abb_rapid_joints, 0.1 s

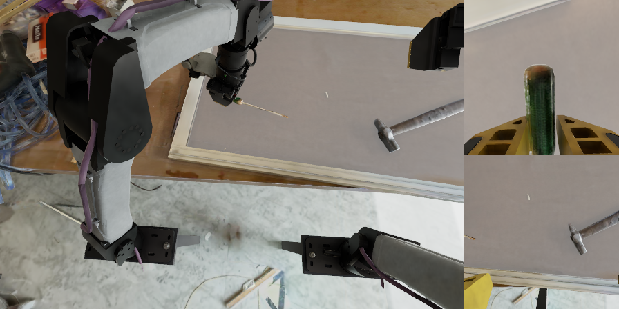R joints -14 78 97 -83 -7 -12, 275 -296 295, 44 2 -90, 1 -100 -1, 94. L joints -32 126 106 -72 -11 -102, 368 49 71, 8 17 -98, 94 -35 1, 19. Camera 27 -8 545, 35 6 -93, 5 -100 -4
T_ROB_R: MoveAbsJ [-13.5,77.6,96.5,-83.2,-6.9,-12.3], vmax, fine, tool0;
T_ROB_R: g_MoveTo 94.4;
T_ROB_L: MoveAbsJ [-32.5,125.5,106.4,-72.5,-10.6,-102.2], vmax, fine, tool0;
T_ROB_L: g_MoveTo 18.7;

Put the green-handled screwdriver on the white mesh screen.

T_ROB_L: MoveAbsJ [-33.2,127.4,104.1,-71.6,-10.9,-111.2], vmax, fine, tool0;
T_ROB_L: g_MoveTo 0.0;
